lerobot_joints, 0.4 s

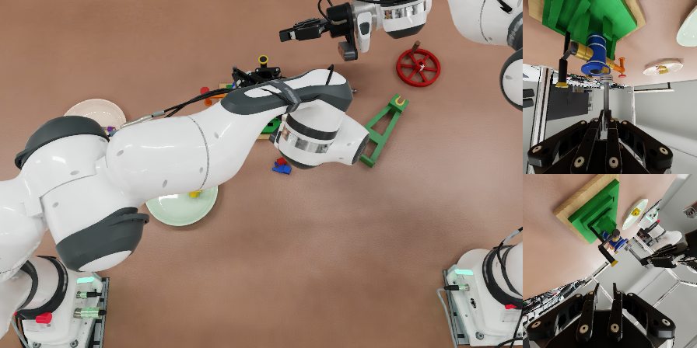R joints 10 44 14 -91 85 114 89, 602 -45 199, -13 97 -19, -76 3 65, 31. L joints -73 44 6 -82 60 82 49, 460 70 236, 66 70 -27, -73 69 0, 11. Camera -66 13 1039, 33 1 -94, -2 -100 -2
{"right_j1.pos": 9.8, "right_j2.pos": 44.4, "right_j3.pos": 14.2, "right_j4.pos": -90.8, "right_j5.pos": 84.5, "right_j6.pos": 113.7, "right_j7.pos": 88.5, "right_grip.pos": 35, "left_j1.pos": -73.2, "left_j2.pos": 44.4, "left_j3.pos": 6.5, "left_j4.pos": -81.6, "left_j5.pos": 59.6, "left_j6.pos": 82.2, "left_j7.pos": 49.5, "left_grip.pos": 13}

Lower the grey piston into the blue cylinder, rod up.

{"right_j1.pos": 9.8, "right_j2.pos": 44.4, "right_j3.pos": 14.2, "right_j4.pos": -90.8, "right_j5.pos": 84.5, "right_j6.pos": 113.7, "right_j7.pos": 88.5, "right_grip.pos": 34, "left_j1.pos": -73.2, "left_j2.pos": 48.2, "left_j3.pos": 7.2, "left_j4.pos": -77.3, "left_j5.pos": 61.6, "left_j6.pos": 82.4, "left_j7.pos": 49.9, "left_grip.pos": 0}
